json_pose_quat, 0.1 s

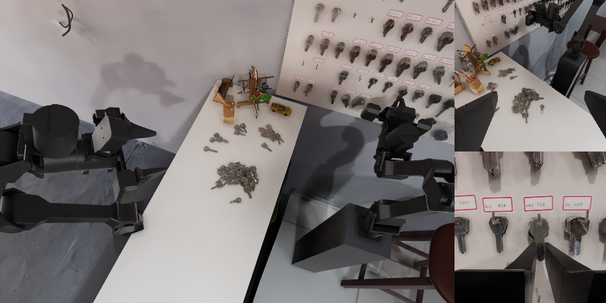R 363 -470 194, 92 -38 10, -38 -92 1, 6. L 66 213 403, 33 -80 -51, -92 -38 1, 86. Camera -178 49 883, 46 3 -89, 3 -100 -2
{"right": {"position": [0.363, -0.470, 0.194], "rotation": [0.146, 0.659, -0.127, 0.727], "gripper": 0.006}, "left": {"position": [0.066, 0.213, 0.403], "rotation": [0.279, 0.723, -0.481, 0.410], "gripper": 0.086}}

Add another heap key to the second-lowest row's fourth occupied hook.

{"right": {"position": [0.362, -0.470, 0.197], "rotation": [0.146, 0.659, -0.128, 0.727], "gripper": 0.000}}
